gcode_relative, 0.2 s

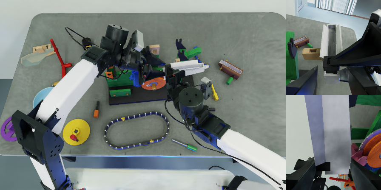R 354 -63 256, 91 31 -27, -24 -13 -96, 47. L 365 -44 271, -3 -93 -37, -97 -6 22, 42. Camera -2 7 851, 43 2 -90, 2 -100 -1

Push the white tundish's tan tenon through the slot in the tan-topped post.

T1 G91 G1 X0.0 Y0.0 Z0.0 A0.0 B0.0 C0.0 S2.8
T2 G91 G1 X-0.1 Y-5.6 Z-2.1 A0.0 B0.0 C0.0 S42.0
